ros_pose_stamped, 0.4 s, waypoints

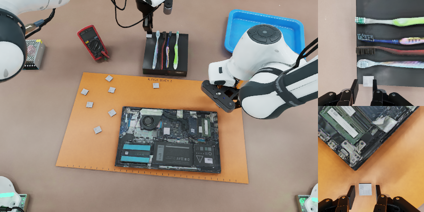R 344 -221 17, 1 0 -100, 73 69 1, 40. L 652 57 81, 6 -5 -100, -100 6 -6, 28. Camera -8 8 709, 43 1 -90, 2 -100 0
right_pose: {position: {x: 0.3439, y: -0.2209, z: 0.0172}, orientation: {x: 0.395, y: 0.919, z: 0.002, w: 0.003}}
right_gripper: {position: 0.0401}
left_pose: {position: {x: 0.6517, y: 0.0575, z: 0.0806}, orientation: {x: -0.686, y: 0.727, z: -0.036, w: 0.005}}
left_gripper: {position: 0.0282}

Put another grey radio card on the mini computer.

right_pose: {position: {x: 0.3441, y: -0.2212, z: 0.0172}, orientation: {x: 0.395, y: 0.919, z: 0.002, w: 0.003}}
right_gripper: {position: 0.0395}
left_pose: {position: {x: 0.5221, y: 0.1625, z: 0.0845}, orientation: {x: -0.544, y: 0.839, z: -0.008, w: 0.001}}
left_gripper: {position: 0.0399}
